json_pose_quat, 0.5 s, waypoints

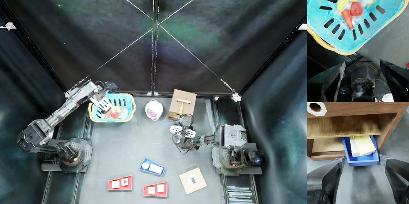R 212 -202 44, 79 -20 -58, -25 -97 -2, 60. L 210 284 254, -2 2 -100, -66 -75 0, 62. Camera -222 7 1252, 43 -1 -90, 1 -100 2
{"right": {"position": [0.212, -0.202, 0.044], "rotation": [0.051, 0.881, -0.117, 0.456], "gripper": 0.060}, "left": {"position": [0.210, 0.284, 0.254], "rotation": [0.004, -0.937, 0.350, 0.012], "gripper": 0.062}}

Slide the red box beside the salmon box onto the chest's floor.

{"right": {"position": [0.153, -0.188, 0.062], "rotation": [0.053, 0.881, -0.117, 0.455], "gripper": 0.062}, "left": {"position": [0.209, 0.284, 0.254], "rotation": [0.005, -0.937, 0.350, 0.013]}}
